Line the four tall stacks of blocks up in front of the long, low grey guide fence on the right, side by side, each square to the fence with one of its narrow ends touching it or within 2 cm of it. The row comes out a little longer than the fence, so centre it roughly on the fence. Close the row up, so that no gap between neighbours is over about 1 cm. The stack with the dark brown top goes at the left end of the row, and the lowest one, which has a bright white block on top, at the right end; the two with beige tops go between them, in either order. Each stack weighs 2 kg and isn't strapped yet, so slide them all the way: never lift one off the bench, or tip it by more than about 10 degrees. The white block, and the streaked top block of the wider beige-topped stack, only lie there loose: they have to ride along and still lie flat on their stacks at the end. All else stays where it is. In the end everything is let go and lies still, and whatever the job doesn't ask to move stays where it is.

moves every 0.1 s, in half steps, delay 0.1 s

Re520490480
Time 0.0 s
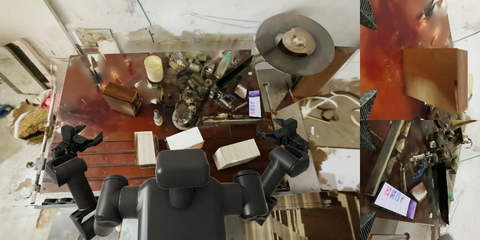C568 R605758353469557576592497540095e577751245 L386760348530557576593501463095e408747233

Re540480461
R503502494e551472452
R501504494e551468452
R503506494e550464454
R503506494e550462456
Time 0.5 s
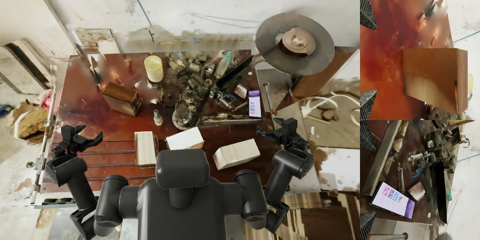C568 R605758354468556577592497540095e587745237 L386760348530557576593501463095e408747233

R503504492e550458458
R505504492e548454460
R505504492e547452464
R505506494e545448466
R505506494e545446470
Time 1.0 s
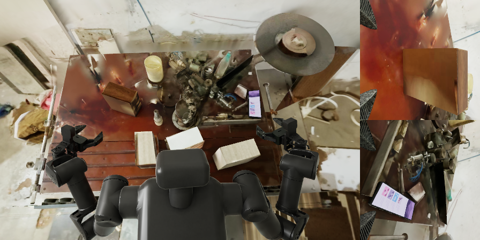C568 R605757354469556577592497540095e597735228 L386760348530557576593501463095e408747233

R505506492e545444472
R505506492e542440476
R505508494e540438480
R505508494e540436484
R505508494e537434485
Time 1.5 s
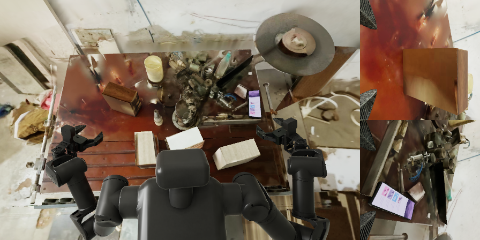C568 R605757354469556577592497540095e607722222 L386760348530557576593501463095e408747233

R505508492
R505510492
R502504498
hold
hold
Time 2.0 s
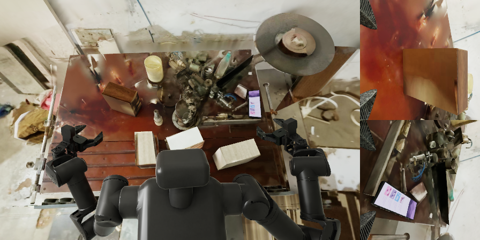C568 R605758353469557576592497540095e612715221 L386760348530557576593501463095e407747233

R501494492500498500500 L502494502498504500500
R499486486500494500500 L503488506496508502500
R500480480500494500500 L503484510496510504500
R500480478500494498500 L505484511496510502500
R498480478498492498500 L505484511494510501500
R498480478498492500500 L505484511494510503500
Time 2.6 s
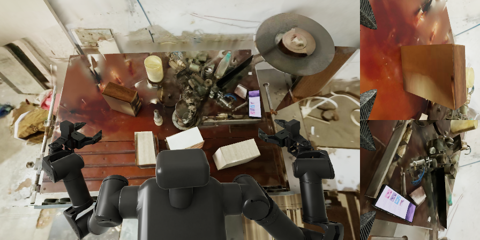C568 R605754349465558574590497544095e611712218 L387757350534560572590501457095e401744236

R500482482 L503486510496510504500
R498482482500494500500 L505488509496510502500
R496482480500492500500 L505488511496510502500
R498480480500492498500 L505486511496510502500
R498480478498492498500 L505488511494510503500
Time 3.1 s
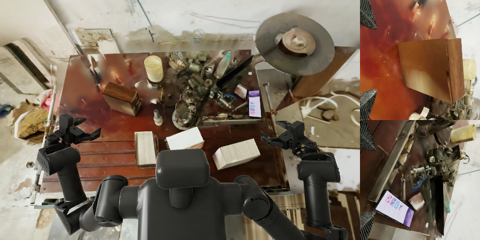C568 R604749344460558571586498551095e611710216 L388753352539564565585501448095e393739241

R498480478498492498500 L505488511494510503500
R499486484 L503490508498508502500
R495486486500494500500 L503492508498508502500
R492482481498490500500 L505492509496510502500
R494480479498490498500 L505488511496510504500
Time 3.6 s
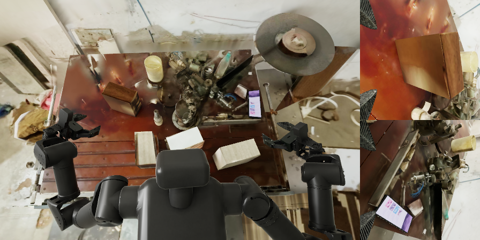C568 R603745339455559567582498557095e611707214 L389750354543568560581501441095e387734245

R494478481498490498500 L505488511496510504500
R494478481498490498500 L505488511494510503500
R495486488500492498500 L503492508496506504500
R491486487500492498500 L503494508498508504500
R488484483498490498500 L505494509496510502500
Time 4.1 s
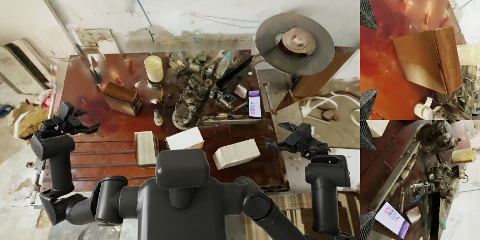C568 R601740335450560562577498563095e612704213 L390748356545571554576501435095e382729250

R486480483498488498500 L505490511496510504500
R486480483498488498500 L505490512496510504500
R486480483498486496500 L507490511496510504500
R491486489498490498500 L503494508498508504500
R487488493498490498500 L503494508498508504500e481470510
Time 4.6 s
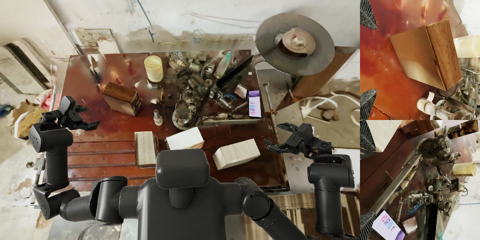C568 R598735330445562556570498571095e613702213 L391746359547575547570501428095e378723254

R481488490496488496500 L505494509496510504500e479464514
R477486488496486496500 L503492510495512506500
R475486488496484496500 L505492512496512504500
R477486490498486498500 L505492512496510504500
R474490496498486496500 L505492511495510506500
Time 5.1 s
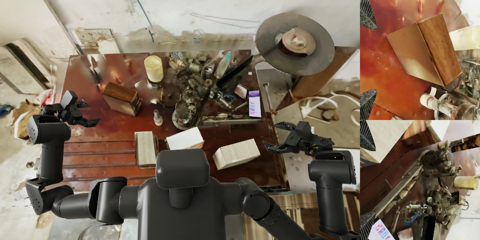C568 R593733328441565548562498578095e615699214 L393744361549577540563501423095e374716258

R472494497498484496500 L505492511495510506500
R470494499496484496500 L505492512495510506500
R470496499496484496500 L507492513497512506500e486460519
R470496499496484496500 L505492512498512504500e488462517
R472500501498486496500 L501494510495510506500
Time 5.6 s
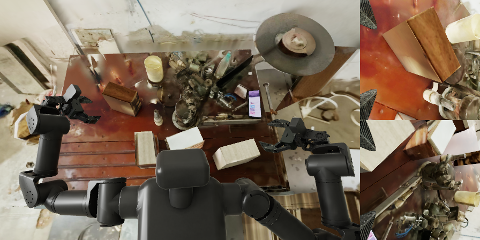C568 R586731327437568539552499586095e618697219 L395742364549581533555501417095e371709263

R470502503498488496500 L505496511495510506500
R470504503498488496500 L505494512497510506500
R469504505498486496500 L505494512497510506500
R469504505496486496500 L505492512498510504500
R478504504498490496500 L503492510500506502500e497480514
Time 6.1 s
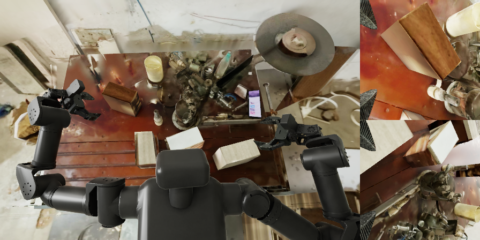C568 R579731328436570531542499591095e621694224 L396741366548584525547500412095e371704269

R478506504498492496500 L503494510500506504500e497480514
R475508506498490496500 L501496510497510506500
R471508507498488496500 L505496512497510506500
R471510509498488496500 L507494513499510506500
R471510507498488498500 L509492513500510504500
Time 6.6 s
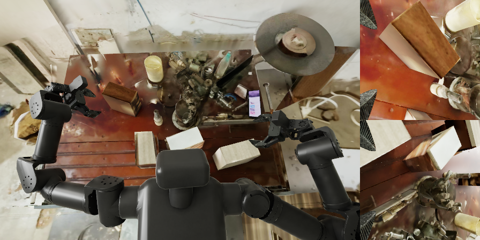C568 R572733330436573523533499594095e625692231 L397740369546587520539501408095e371701275

R480506504498492498500 L505496511498506502500e501482516
R481506506500494498500 L505496511498508504500e501480514
R477508510500492498500 L499496510499510506500
R471510507498490498500 L507496513499510506500
R473510510498490496500 L507498513497510506500
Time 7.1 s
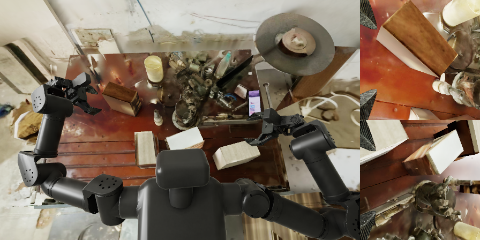C568 R566735332436575518526499597095e627690238 L398739371543589515531500405095e373699279

R473510510500490496500 L509494513500510504500
R481508506500492498500 L505496511500506502500e501480512
R481508506498492498500 L503498508500506504500e499476512
R479510510498492498500 L499496508499508508500
R475512510500490498500 L505496511497510506500
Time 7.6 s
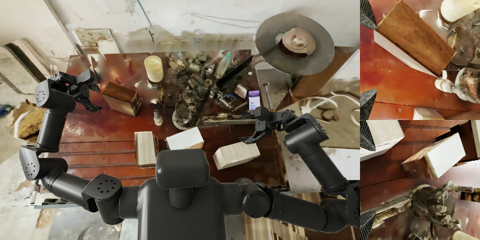C568 R561738334437576513519499598095e628687245 L400739374541591511524501403095e374697284

R475512510500490498500 L507498513498512504500
R475514508498492498500 L507498513500510504500e506484519
R482510504498494498500 L503498508500506504500e501478510
R482510504500492498500 L499496508499506506500
R477512508500492498500 L503498510499510506500
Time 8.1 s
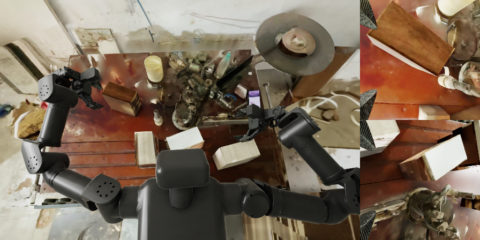C568 R556740336437577509512499599095e629684252 L401738376538592506516500401095e376695288

R475516508498492498500 L509500513499512506500
R475516506498490498500 L507500513500510504500
R475516506498490498500 L507498511500510504500e507478515
R484512505498494498500 L503498508500506504500e501474508
R482512502500494500500 L499498508499506506500
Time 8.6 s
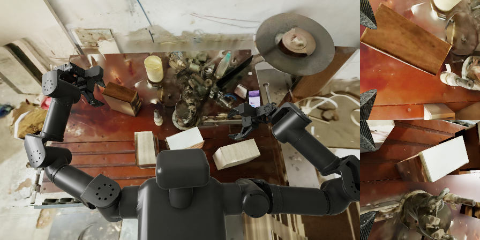C568 R550744338439579503505499600095e629681261 L403738379534594502506500400095e379693293

R478514504500492500500 L501498510499508506500
R476518504498490498500 L507502511499510506500
R476516504498490498500 L507500511500510504500
R476516504498490498500 L507500511500510504500e507480515
R484514503500492500500 L503500508500508504500e503476508
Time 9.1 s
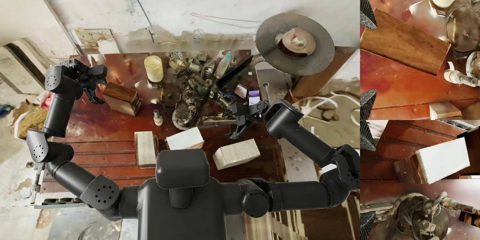C568 R545747339439579499498499600095e628679268 L405738381531595500499500400095e381691297

R482514500500492500500 L499500508501508506500
R480518500500492498500 L503500510501508506500
R476518500500490498500 L507502511499510506500
R476518500498490500500 L507502511499510506500
R478520502498490500500 L507502511501510506500e509480513
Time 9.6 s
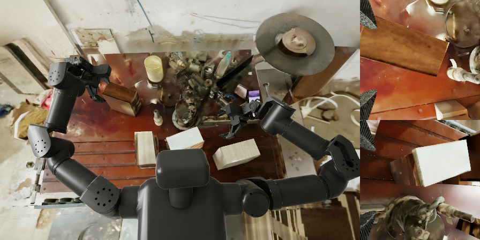C568 R539751340440580494489499599095e626677276 L406739384525597497490500401095e383688300

R484514501498492498500 L505500507500508504500e503476506
R484514497500492500500 L499500506500508504500
R480516494500490500500 L503502510502508504500
R481520492498490500500 L505504511501508506500
R478518494500490500500 L505502509501510506500
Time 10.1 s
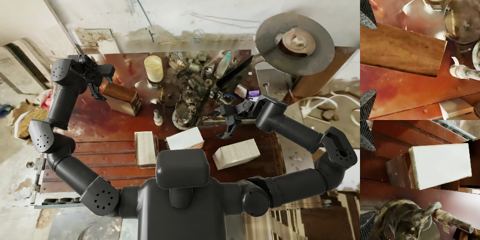C568 R534754339440579489481500598095e624676282 L407739386521598496482500402095e385685303

R482518496500490500500 L505502507500508504500
R484514495498490500500 L503502506500506504500e507480509
R490510497 L501502506e504476504
R491510493500494500500 L497500506502506504500
R491510491500494502500 L501502506502508504500
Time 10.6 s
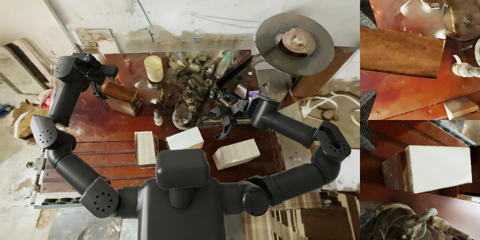C568 R530757338441579485475500597095e622676287 L408740387518598496476500403095e387682305

R491510491500494502500 L503504506500506502500
R493510493500494500500 L504502504500504502500
R493508493 L502502504502504502500
R493506493500496500500 L502502504502506504500e504482504
R493506493500494502500 L504504504500506504500e506480505
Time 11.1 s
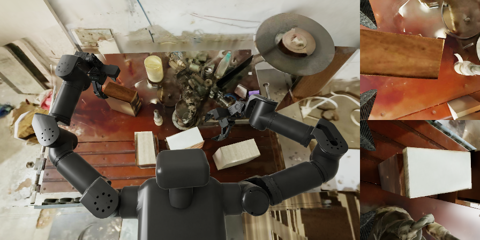C568 R528759336441579482470500595095e621677289 L410741388516599496470501404095e388682306

R493508493
R497508494498496500500 L500500504502504502500
R495506493 L502502504
R494506495500496500500 L502502504500504502500
R495506493500494500500 L502504504500504502500
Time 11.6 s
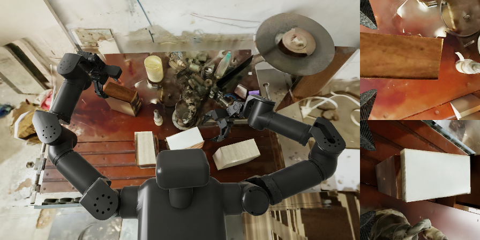C568 R526760335441578479467500594095e620677291 L410741389514599495467500406095e390679307

R495506493 L504504504500504502500e506484505
R495506491498496500500 L502504504502506502500e506482505
R495506491498496502500 L498502504502506504500
R497506494
R500504496
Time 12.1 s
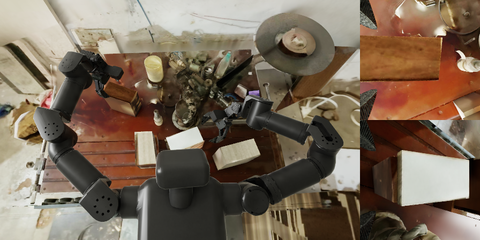C568 R525761333441577477464500593095e619677292 L411742390512599496463500407095e391678308

hold
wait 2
R496506498 L500506500
R490510497 L502512500
R487514493 L502518500
R485516493 L502524498
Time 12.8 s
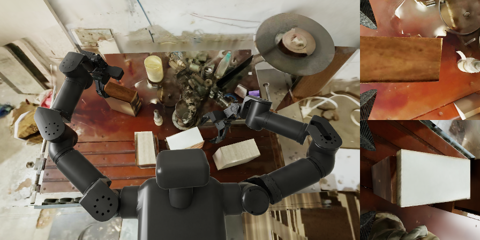C568 R523763333441578477464500593095e619678293 L411744391512599496463501407095e391678309

R485520491 L502528498
R483522488 L502530496
R483524488 L502532496
R483524488 L502532496
R491516493 L500522496e502496500
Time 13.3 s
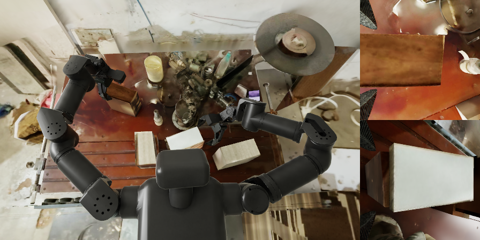C568 R519768331441577477464500593095e617679296 L411751391512599496463501407095e391680309

R491516493 L502522496e502496502
R486520495 L502522498
R490516495 L502518496
R492516495 L502522496
R488520495 L504526498
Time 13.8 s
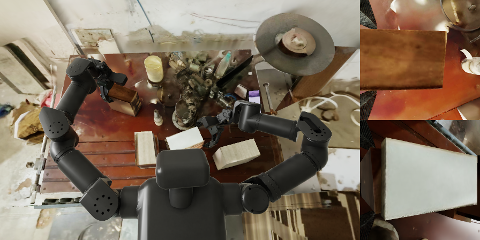C568 R516771330441577477463500593095e615680299 L412755390512599496463501407095e391681309

R492516495 L502522496
R492514495 L500518496
R492514497 L502518498
R494510495500498498460 L500514496500500502460
R500506500500500498460 L500506498500500502460
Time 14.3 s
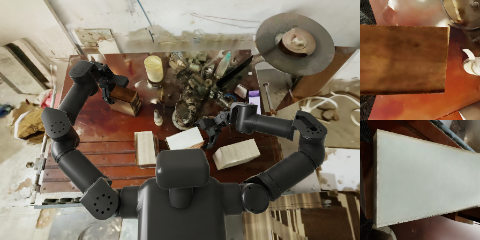C568 R514774329441577477463500593094e614681300 L412759390512599496463501407093e391682309

R500502502500500500461 L500502498500502500463
R500500500500500500474 L500502500500500500473
R500500500500500500477 L500500500498500500473
R500500502500500500477 L500500498498500500473
R500500502500500500477
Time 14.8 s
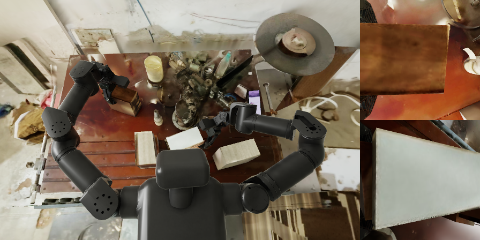C568 R514775329442578476463500593075e614681301 L413760390512599496463500407082e392682309

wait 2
R504500502
R508500503 L500500496
R518500506 L499500494500502500490
R527500509 L499500492
R531500511 L499500490500506500490
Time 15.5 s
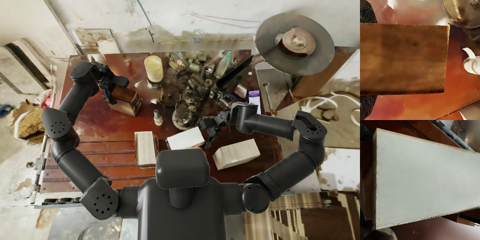C568 R516775329442577476462500593075e614681300 L412760389512599496462501407082e391682309

R533500513 L499500490500506500490
R525500512 L501500492
R525500512 L501500490500506502490
R529500513502504500490 L499500486500508502490
R523500512 L499500488498506500490
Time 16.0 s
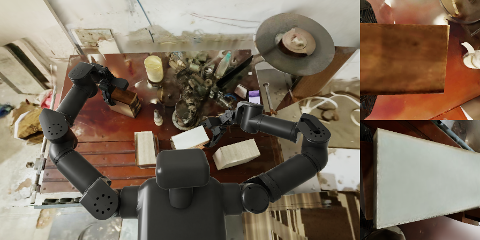C568 R522775330441577476463500593075e617681297 L412760387511599496458501409081e389682307

R525500512 L499500488498506500490
R529500513 L499500484498508500490
R525500512 L499500486500506502490
R525500512 L499500484500506502490
R529500513 L500502482500510500490
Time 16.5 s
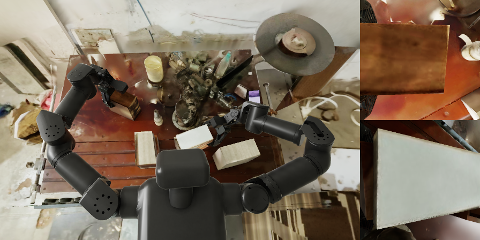C568 R527775331441577476463500593075e618681294 L412760384511599495454501411081e388682305

R525500512 L499500486498508500490
R525500512 L499500486498506500490
R529500513 L498500482500508502490
R525500512 L497502484500508502490
R525500512500504498490 L499500484498508500490
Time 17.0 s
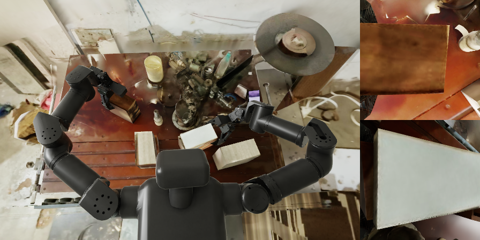C568 R532775333441577477463500593075e620682292 L412760381511599494448501414081e385682303

R529500513 L500500482498510500490
R525500510 L499502486498506500490
R525500510 L499502484500506502490
R529500511 L498500480500510502490
R525500510 L499500484498508500490
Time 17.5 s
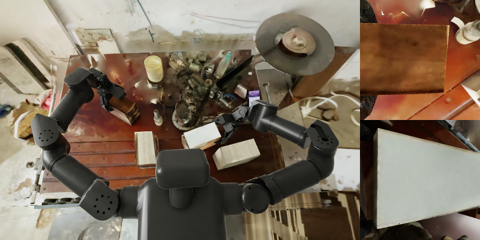C568 R538775335441577477464501593075e621682290 L412760377511599494443501418081e383682301

R525500510502504500490 L499502486498508500490
R529500511 L498502482500508500490
R525500510 L497500484500506502490
R523500510 L499500484500508502490
R529500511500504498490 L500502482498510502490
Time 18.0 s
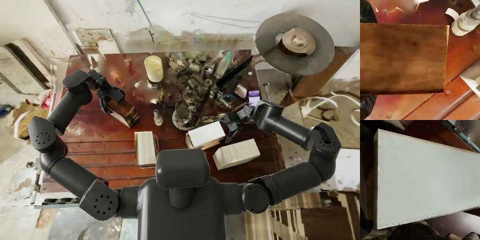C568 R543775336440577478465500594075e622682288 L412760374510599493438501421081e382681299

R525500508 L499502486498506500490
R525500508 L499502486500506500490
R529500511 L498500480500510500490
R525500508 L499500484498508502490
R525500508500504500490 L499502486498506502490
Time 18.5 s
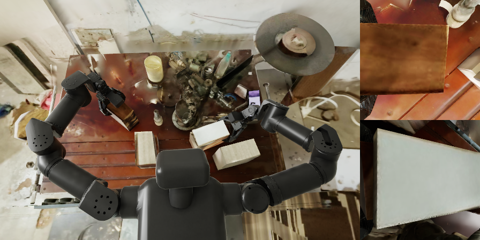C568 R548775337441578478466500594075e622682286 L411760371510599493434501425081e380681297

R529500509 L500502482500508500490
R523500508 L497502484500508500490
R523500508502504500490 L497500484498508502490
R529500509 L500500482498510502490
R525500508 L499502486500508500490
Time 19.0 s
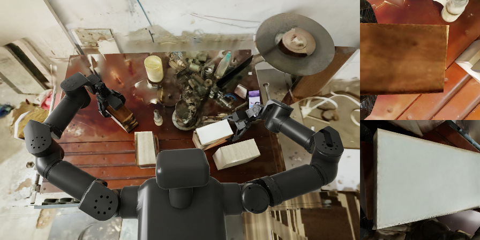C568 R554775339440577479468500595075e623682285 L411760367509599491429500429081e379681295

R524502506500504498490 L499502488500506500490
R526500506 L499500486500506502490
R528500507500504498490 L499500486500506502490
R526502506 L499502486498506500490
R524500506500504500490 L499502488498506500490
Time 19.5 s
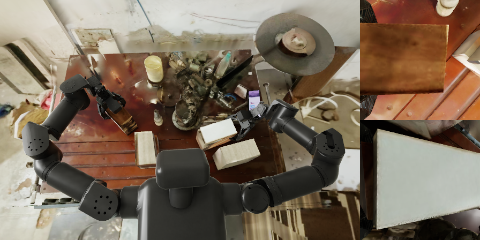C568 R558775340440577480469500595075e624682283 L411760365509599492427501432081e378681293

R524500506 L499500488
R520500506500504500490 L499500488500504502490
R518500504 L499502490
R518500504500504498490 L499502494500504502490
R518500504 L499502494
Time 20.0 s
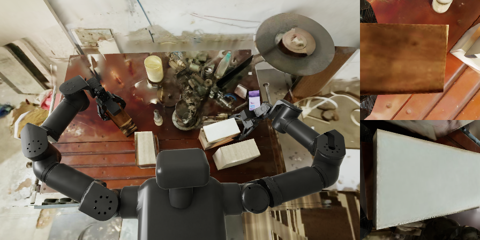C568 R562775340439577481471500596075e624683282 L411760363509599491425501434081e377681292

R516500503 L499502494
R516500503500504500490 L499502494498504500490
R516500503 L499500494
R516502503 L498500496
R514500503 L498502496
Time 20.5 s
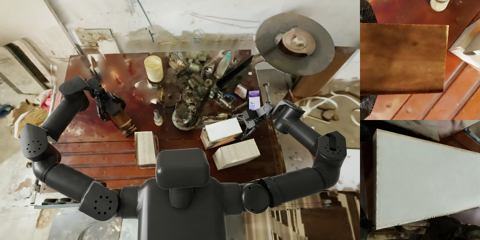C568 R564775341439577482472500596075e624683281 L411760362509599491424501435081e377681292

R514500503500504498490 L499502494
R516500503 L499502494500502502490
R516500503 L499502494
R514500503 L498502496
R514502503500504500490 L499502494500504500490
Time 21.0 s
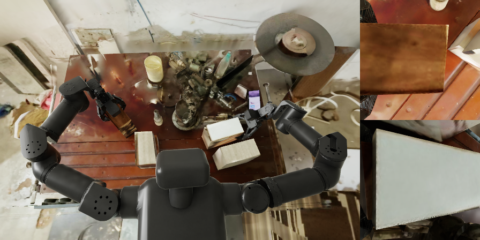C568 R566775341439578483473500596075e625683281 L411760362508599491423501436081e376681291

R516500501 L499502494
R514500501 L500500496
R508500503 L500500496
R506500503
R504500502
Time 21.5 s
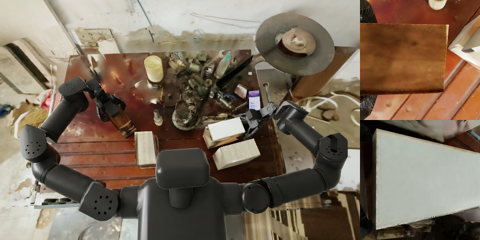C568 R568775341439577483474500597075e625683280 L411760361509599491423501437081e376681291

R504500502
R504500500
R504500500
R504500502
R504500500
R504500500
R504502500
R504502500
R504500502
R508500503 L500502498
R512500501500504500490 L500502496500502500490
R522500502500506500490 L499500494
R528500503500508500490 L499500490498504500490
R534502503500508498490 L501502488498506500490
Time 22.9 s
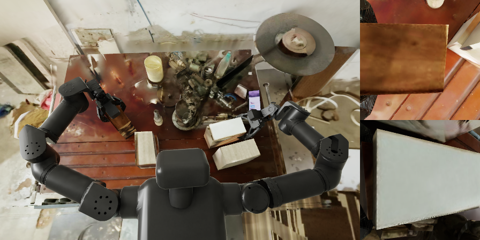C568 R570774341438577485476500597075e625683279 L411760360508599491421501438081e376681290

R536500501500508498490 L501502488500506500490
R526500500500506498490 L501502490
R526500500500508500490 L501502488500504500490
R530500501500510500490 L501502484500506500490
R528502501500508500490 L501502486
